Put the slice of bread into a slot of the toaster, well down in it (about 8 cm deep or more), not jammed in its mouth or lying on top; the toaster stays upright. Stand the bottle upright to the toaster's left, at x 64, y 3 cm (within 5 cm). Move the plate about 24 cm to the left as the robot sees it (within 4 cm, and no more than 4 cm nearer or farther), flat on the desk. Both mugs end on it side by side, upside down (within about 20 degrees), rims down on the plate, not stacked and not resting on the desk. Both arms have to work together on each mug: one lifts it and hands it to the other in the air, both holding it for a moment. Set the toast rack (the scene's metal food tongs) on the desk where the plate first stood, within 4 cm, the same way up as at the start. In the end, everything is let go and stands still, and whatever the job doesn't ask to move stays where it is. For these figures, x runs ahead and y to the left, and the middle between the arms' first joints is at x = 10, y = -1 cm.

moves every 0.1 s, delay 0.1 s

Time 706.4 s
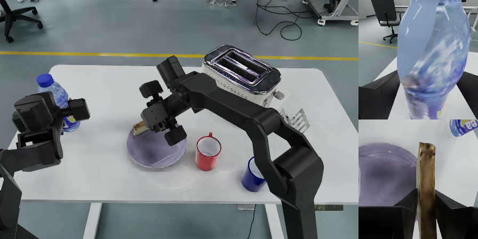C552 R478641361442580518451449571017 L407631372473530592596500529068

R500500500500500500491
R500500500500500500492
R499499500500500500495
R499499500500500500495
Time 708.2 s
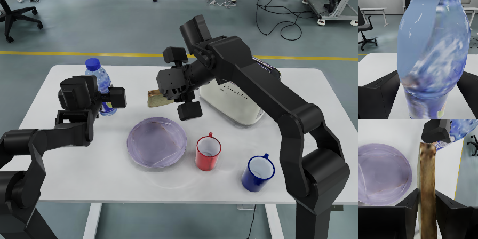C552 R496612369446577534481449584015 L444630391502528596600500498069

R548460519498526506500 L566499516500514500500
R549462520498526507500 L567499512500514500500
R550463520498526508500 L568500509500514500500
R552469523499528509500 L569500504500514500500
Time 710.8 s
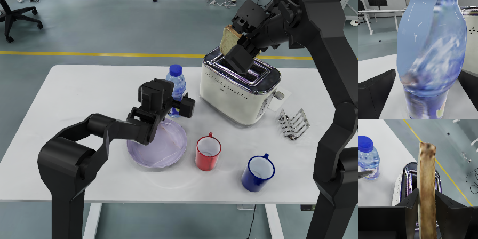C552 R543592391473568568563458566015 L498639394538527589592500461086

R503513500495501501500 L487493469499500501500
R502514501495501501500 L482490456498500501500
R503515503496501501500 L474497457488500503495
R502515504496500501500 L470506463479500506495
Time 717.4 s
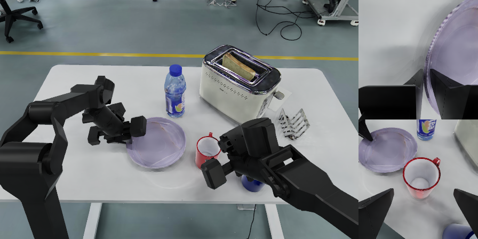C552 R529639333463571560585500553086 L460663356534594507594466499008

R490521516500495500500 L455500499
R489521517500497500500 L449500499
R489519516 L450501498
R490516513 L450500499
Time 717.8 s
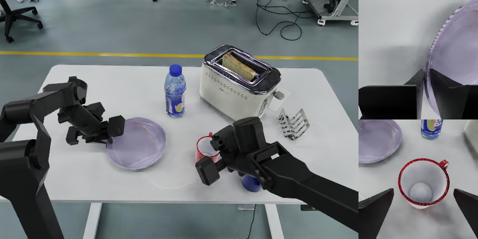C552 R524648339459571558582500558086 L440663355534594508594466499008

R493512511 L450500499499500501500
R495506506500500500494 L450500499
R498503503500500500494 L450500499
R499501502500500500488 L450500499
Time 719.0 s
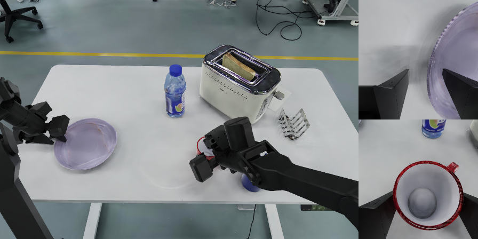C552 R522652343459570558582500557067 L403663355534594507594466499045

R500500500500500500504
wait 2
R500493500 L497492499
R500486499 L496485499
R495473497498506510500 L506470504503496501540
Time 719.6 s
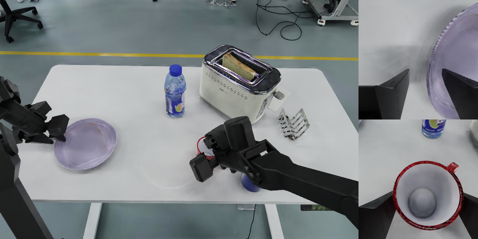C552 R522650342460571558582500557067 L402660356533594508594467499045

R490464495495511519500 L518460508505492503540
R484467491491516529500 L536459512508486503526
R482474490489519535500 L548463512510483501500
R483480489486519537500 L555467507512481498500
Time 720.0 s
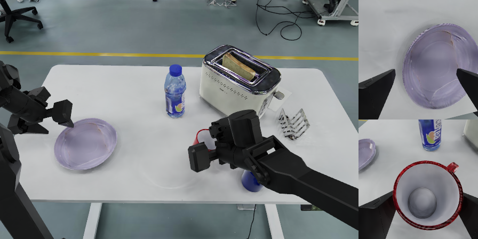C552 R517638339450561561586534537067 L414645359527594521595470512086

R484479491486518538500 L556468503513481495500
R485480491484515537500 L556470496514482492500
R486480491483514537500 L558471491514483489500
R488479492481512538500 L557472484514485485500
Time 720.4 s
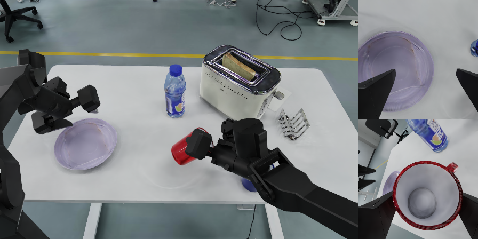C552 R511630336438545564562578505067 L437632358526586545586458529086

R489479493481511538500 L556474480513486482500
R491481494481509536500 L555477473512488479500
R492483494481507533500 L554479470511489477500
R495487497486504524500 L552483464510492473500
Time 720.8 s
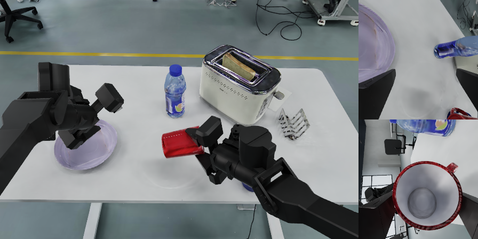C552 R507624334431530566521595478067 L456624350535571562569436534086

R497491498491502516500 L550484461509494470500
R498496499497501506500 L545488457506497467500
L542491455504500467500
L533496457501502468500
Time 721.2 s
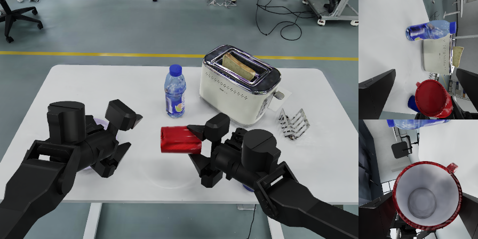C552 R506621333428524565502595468067 L476618334553545572533411531086

L528498459500504470500
L516500471499503478500
L511500480499503486500
L504500491500501494500
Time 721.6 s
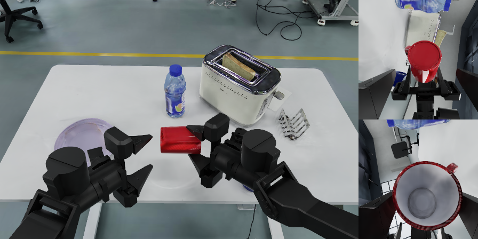C552 R506621333428524565502595468067 L485617320568522570500405531086

L501500497
hold
hold
hold
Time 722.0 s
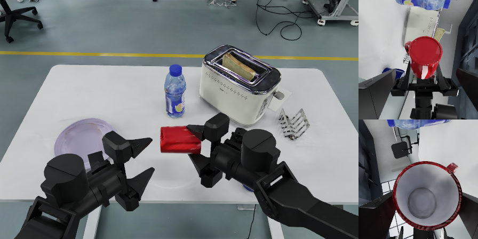C552 R506621333428524565502595468067 L486617319569521570498405531086

hold
L504501505
L508502510
L515503518
L518504523
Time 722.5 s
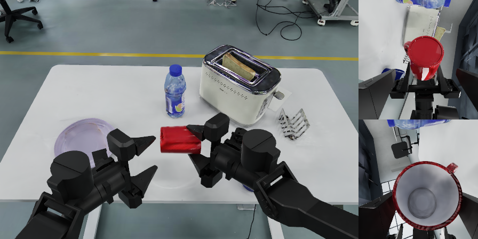C552 R506621333428524565502595468067 L488618321569521569499405531086

L520505522
L518505521
L515505517
L512504514
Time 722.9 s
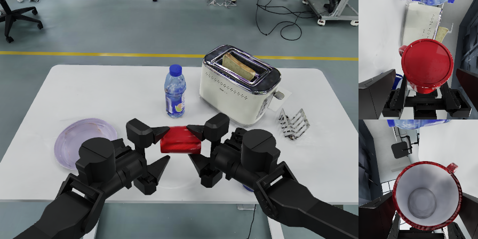C552 R506621333428524565502595468067 L496620329569521569499405531086

L507502508500500499494
L504501504500500499494
L501501501500500500488
L500500500500500500488
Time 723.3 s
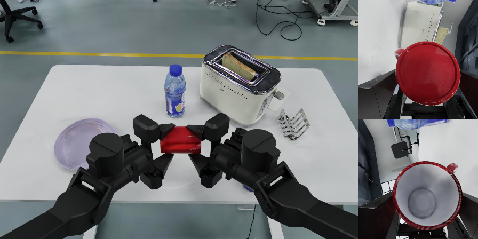C552 R506621333428524565502595468067 L498620332569521569498405531071

L500501500499500500488
L500500500500500500488
L500500500500500500488
L500500501500500500490
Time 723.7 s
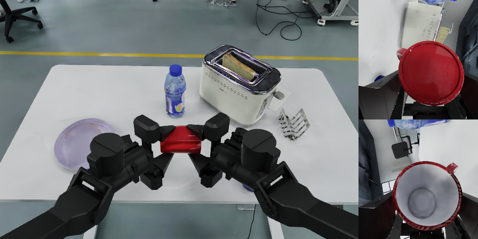C552 R506620333428524566502595468067 L498621332569521569498405531065

L500499500500500500491
L500500500500500500494
L500500500500500500504
R501500499500500500519
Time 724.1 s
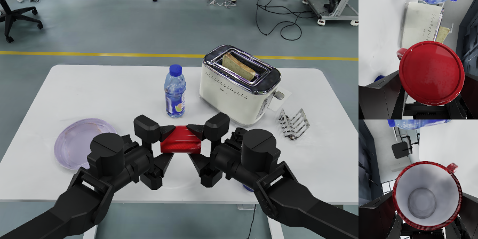C552 R506620333428524566502595468067 L498621332569521569499405531064

R502499499500500500519
R501499499500500500512
hold
R506498495
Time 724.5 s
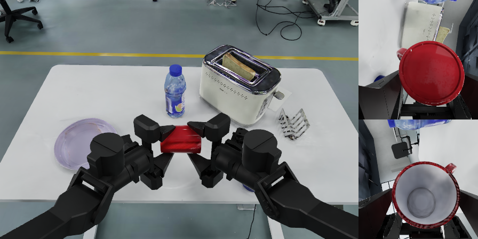C552 R506621333428524566502595468085 L498621332569521569498405531064

R513497489
R529495477501500497500
R542493466503499494500
R543503472510500479500 L493502502502499504500
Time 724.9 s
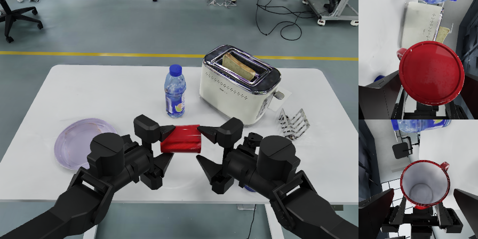C552 R517618325429525566506595470085 L498621332569521569498405531064

R539513481517500466500 L487503504504497508500
R538517488519499458500 L472507509507494518500
R539516490517498458500 L460510511509492527500
R538514491513496459500 L450512515509491533500
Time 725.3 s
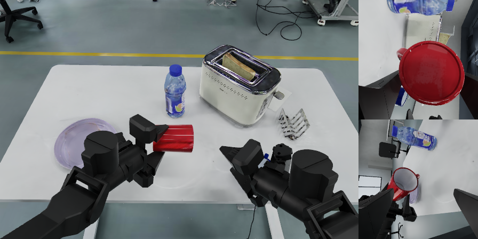C552 R531623319442540571548587490085 L491622335562527574513404525064

R539515492511496458500 L449513515508492536500
R539518493508495458500 L447512515505493537500
R539521494505494458500 L447512514503494537500
R538522496502493461500 L446513514500495537500
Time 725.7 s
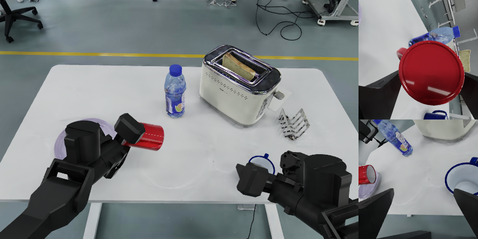C552 R549630315469560573592539507085 L467628341533546582561423518064

R537524497500493463500 L446513515497497537500
R527519498498494473500 L445512515493500537500
R517514499498496483500 L443512515491501537500
R507506500499498493500 L446512514489503534500
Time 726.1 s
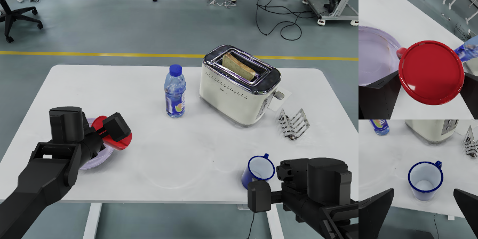C552 R560637314487569571599502516085 L445633347506562578591464522064

R503503500 L449513513487505531500
L463509509489505522500
L477506506492504514500
L490502503497501506500
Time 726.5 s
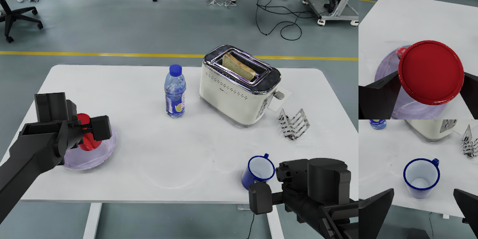C552 R561638314488570571599500517085 L430636351490571569598497518064

L496500501
hold
hold
hold
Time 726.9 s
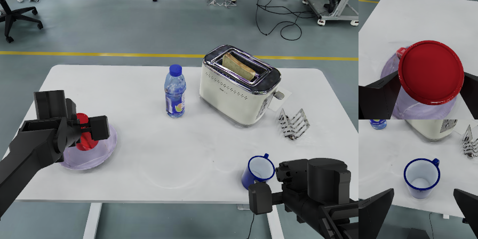C552 R560638314488570571599500517085 L429637352489572569598499517064

hold
R499505504 L499504504
R497512508500501500500 L498507510
R497520513 L496512518
R497524517 L495515523
R497523520 L495516523
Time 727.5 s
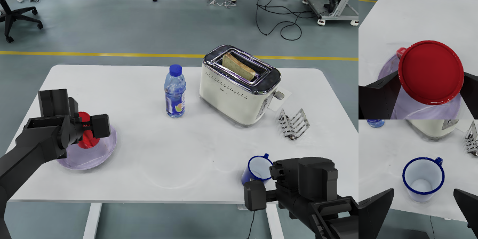C552 R559643317489570571599500516085 L428640356488572569598499518064

R496521521 L496515521
R497516518 L497513514
R498514514 L499509508
R499509508499500500494 L500509503
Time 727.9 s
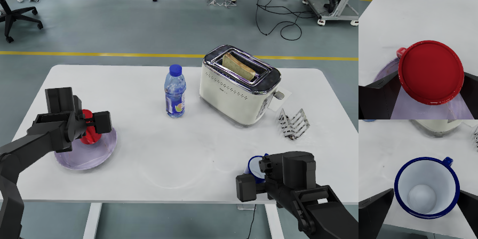C552 R558652325489571570599500516085 L427646364488572569598499518064

R499504503499500500494 L500509500
R500501501500501500488 L500505499500501500522
R500501500500500500488 L500501499500501500522
R500500500500500500494 L500499500500500500514
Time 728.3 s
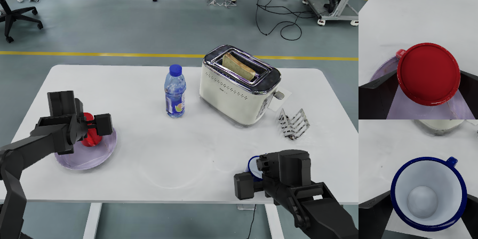C552 R558653326489571570599500516071 L427649363489572569598499517089

R500500500500500500488
R500500500500500500494
R500500500500500500488
R500500500500500500488
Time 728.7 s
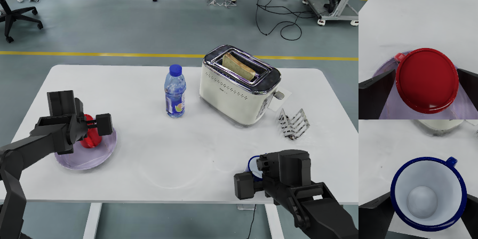C552 R558653326489571569599500516069 L427649363489572569599499517086

R500500500500500500494
R500500500500500500488
R500500500500500500494
R500500500500500500494
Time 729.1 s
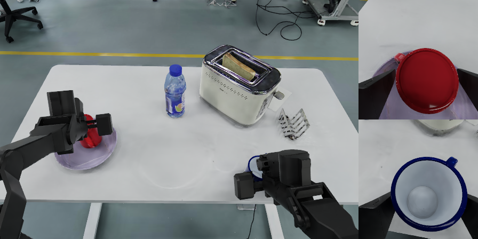C552 R558653326489571569599500516068 L427649364489572569599499517086

R500500500500500500494
R501492500500500500504 L501494494
R500484500 L502487488
R488472502502503510500 L507476474501500498500
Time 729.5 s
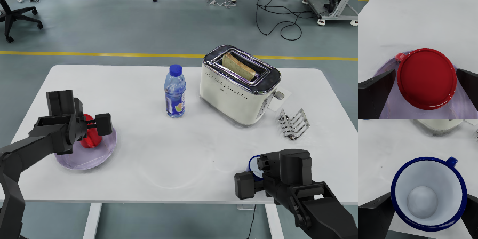C552 R558651326489572569599500516069 L427646361489572569599499517086

R476464504505506520500 L512466463501499497500
R465466505505508531500 L527469463508496484500
R459473506504508537500 L543477468514493472500
R457477506500506539500 L549484471515494465500
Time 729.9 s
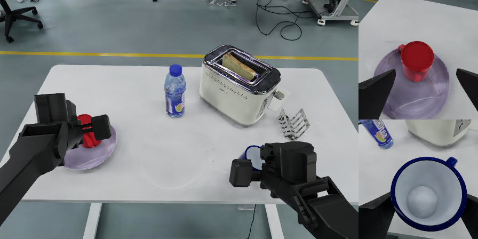C552 R546639328472560575593535506069 L437634348498565576595477522086

R458477505498505540500 L549484473513497463500
R458477505495504540500 L547484473510500463500
R458477505494503540500 L548484473508502463500
R458476506491502540500 L547485473504504463500
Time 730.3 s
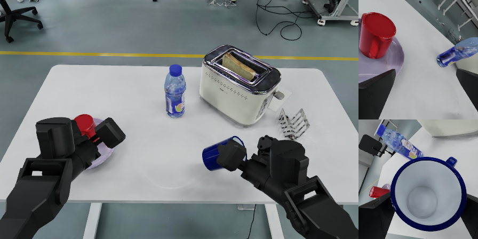C552 R529630331450542576561579496069 L456627337524548584570432519086

R458477505489500539500 L546485474501506463500
R460478505487498537500 L545485474498509463500
R462479504487497535500 L545485474496511464500
R473484503491497525500 L543486475494512467500
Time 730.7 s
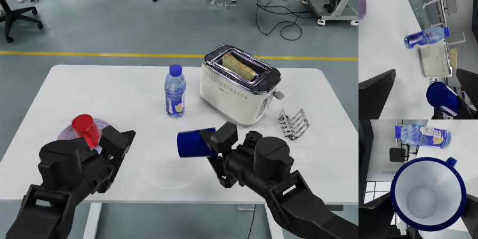C552 R512622334433523571514597481069 L474621327552529580529406516086

R482490501494497516500 L541487476492513470500
R493495502497499506500 L529490483493510479500
R497498500 L518494489495507486500
L507498495498503494500
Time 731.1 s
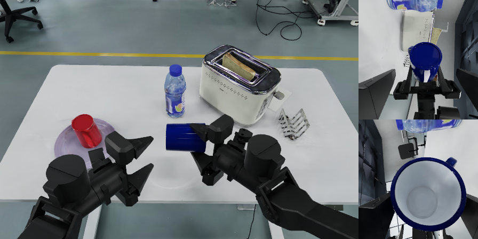C552 R508620334430518569501597475069 L486617320569517570502403522086

L502500498
hold
hold
hold
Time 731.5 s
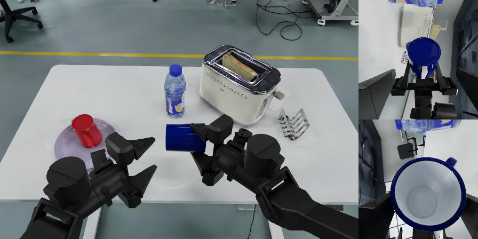C552 R507620334429518569501597476069 L487617319570516570500403523086

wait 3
L505501505
L510501510
L519501519
L524502526
L524502525
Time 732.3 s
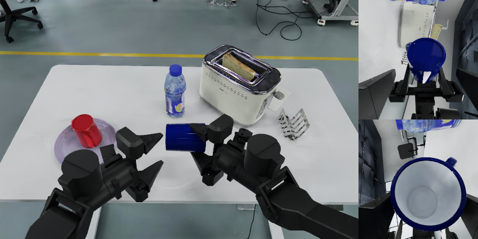C552 R507620334429518569501597476069 L494618326570517569500403523086

L521503522500500499500
L517504517
L514503514
L507501508500499500494
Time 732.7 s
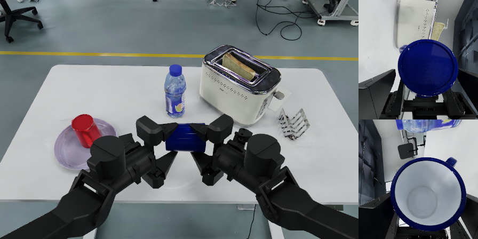C552 R507620334429518569501597476069 L501619333571516569500403523086

L503501504500499500494
L501501501500500500488
L501500501500500500488
L500499501500500500488
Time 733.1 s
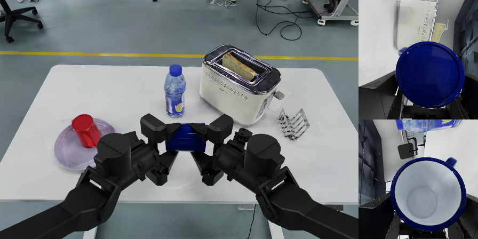C552 R507620334430518569501597476069 L502620334570517569500403523069

L500499501500500500488
L500500500500500500488
L500499500500500499489
L500500500499500499494
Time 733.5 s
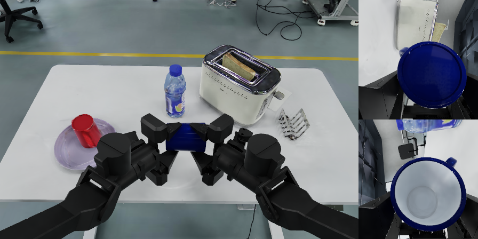C552 R508619334430517569500597476069 L502620334570517569500403523066

R500501499500500500518 L500500500500500500494
R501499499500500501518 L500498500500500500494
R501500499500500500511 L500500500500500500504
hold
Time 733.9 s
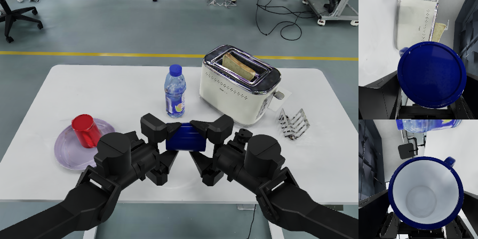C552 R508619334430517569501597476087 L502619334570517569500403524066

R506498495
R513498489
R528495478501500498500
R540494470501501496500
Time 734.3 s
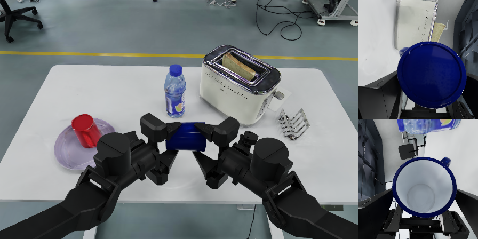C552 R512618331430517569501597476085 L502619334570516569500403523066

R547500489505505484500 L493502501502499504500
R549507512509509472500 L485504501503497509500
R551511526510509465500 L467508501507494520500
R551513529508508463500 L454512500510493529500
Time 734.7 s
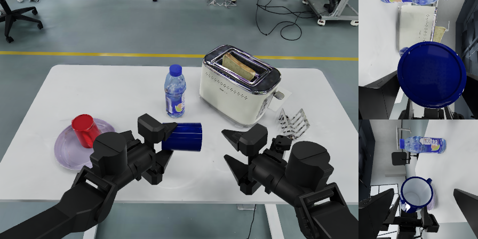C552 R533620330444532577531594484085 L496620334566521572511402519066

R552516532504506463500 L444516500510492536500
R552518533502504463500 L442515499509493538500
R555518535499502464500 L441513499506494538500
R556518534497500465500 L441513499503494537500
